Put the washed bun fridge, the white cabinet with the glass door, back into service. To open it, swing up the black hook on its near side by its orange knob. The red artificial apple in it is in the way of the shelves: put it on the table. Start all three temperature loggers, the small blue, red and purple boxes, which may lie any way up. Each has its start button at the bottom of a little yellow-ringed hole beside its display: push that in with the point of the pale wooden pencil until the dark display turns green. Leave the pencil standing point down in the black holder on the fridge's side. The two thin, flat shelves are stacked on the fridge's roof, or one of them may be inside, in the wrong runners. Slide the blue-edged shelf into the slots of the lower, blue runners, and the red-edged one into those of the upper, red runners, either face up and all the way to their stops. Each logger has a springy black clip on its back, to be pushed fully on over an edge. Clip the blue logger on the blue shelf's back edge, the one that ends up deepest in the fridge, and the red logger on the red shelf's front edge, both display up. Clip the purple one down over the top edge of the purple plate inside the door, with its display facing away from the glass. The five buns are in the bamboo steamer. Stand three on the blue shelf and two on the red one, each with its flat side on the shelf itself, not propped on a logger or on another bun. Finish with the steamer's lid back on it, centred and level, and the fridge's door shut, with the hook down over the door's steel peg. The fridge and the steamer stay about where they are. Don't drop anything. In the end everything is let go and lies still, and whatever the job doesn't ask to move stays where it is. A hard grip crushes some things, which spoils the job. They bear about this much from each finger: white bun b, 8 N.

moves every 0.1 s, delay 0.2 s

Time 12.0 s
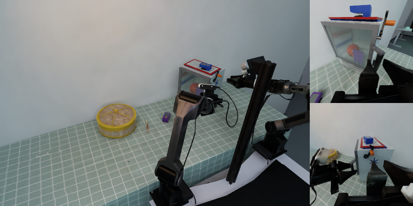C534 R599644515428520567568500573029 L573665510526526593596499473040

R500496497 L501502502
R500496497 L501502502
R500497498 L501502502500501501495
R500498499 L501502501500501501495
L501501500500500501492
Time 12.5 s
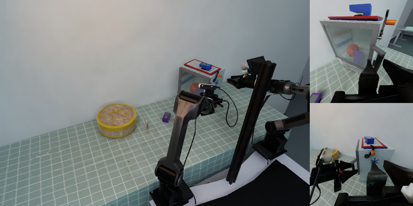C534 R599644514428519566567499574029 L573665511526526593596500473038

L500500500500500500492
L500500500500500500492
L499500500500500500492
L500500500500500500492
L500500500500500500492
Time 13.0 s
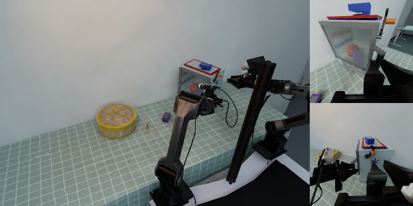C534 R599643514427519566567499574029 L573666511527526593596501472024

L500500500500500500492
L500500500500500500492
L500500500500500500494
L500500500500500500495
L500500500500500500495
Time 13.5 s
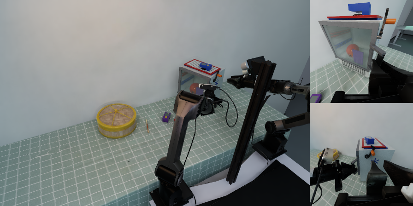C534 R599643514427519566567499574029 L573666511527526593596501472014

L500500500500500500495
L488501491500500500506
L475501483
L470502478
L464501478
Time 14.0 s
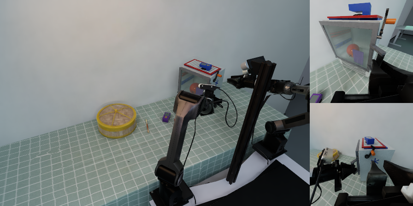C534 R599643514427519566567499574029 L571666509527526593596500472014

L461501479
L462501482500501500500
L459501485
L457501486
L457501488
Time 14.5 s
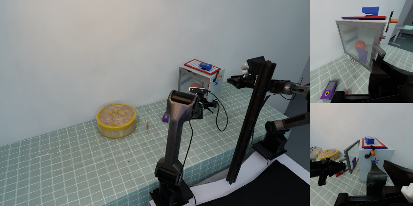C534 R599643514427519566567499574029 L557666501529527592595500470014

L455500491501500500500
L453500494
L455500496500501500500
L454500500
L452500503500501500500
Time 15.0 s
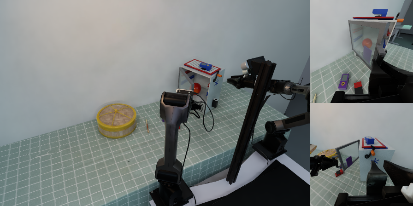C534 R599643514427519566567499574029 L541666497531527591595500468014

L455500505
L454499509501501500500
L456499512501502500500
L463499512501504500500
L466499514501505500500
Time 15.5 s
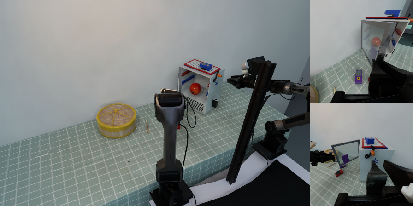C534 R599643514427519566567499574029 L521666498531527591595500468014

L468499516501506500500
L472499515501506500500
L473498518501506500500
L472498520501507500500
L474498520501506500500
